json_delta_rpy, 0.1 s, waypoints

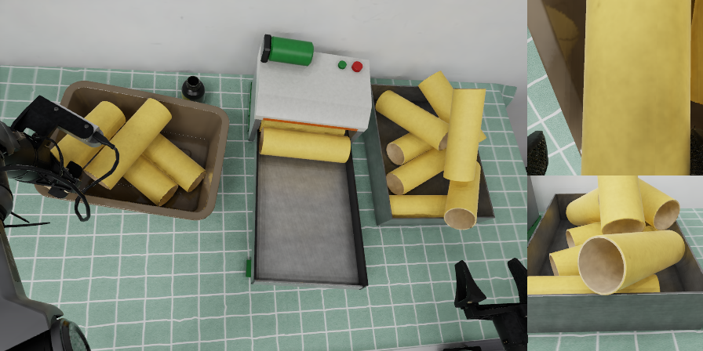R 178 -296 145, 96 -4 -28, -3 -100 2, 100. L 383 431 121, 23 0 -97, -50 -85 -12, 74. Camera 156 206 733, 31 -19 -93, -7 -98 17

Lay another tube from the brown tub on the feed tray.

{"right": {"position": {"x": 0.0, "y": -0.1, "z": 0.1}}, "left": {"position": {"x": -0.8, "y": -5.9, "z": -9.9}, "rotation": {"roll": -0.7, "pitch": 0.6, "yaw": 0.1}, "grip": 0.75}}
